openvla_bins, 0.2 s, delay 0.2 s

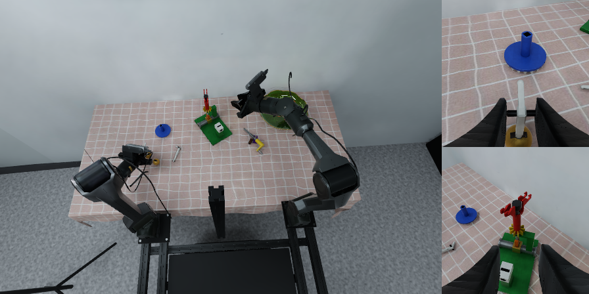R 63 -175 887, -66 -25 71, 64 -69 35, 32. L -342 10 1040, 22 -52 82, 97 20 -13, 21. Camera 1011, -2 -46 -89

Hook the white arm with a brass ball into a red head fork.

128 128 128 128 128 128 82 128 129 128 128 128 128 0
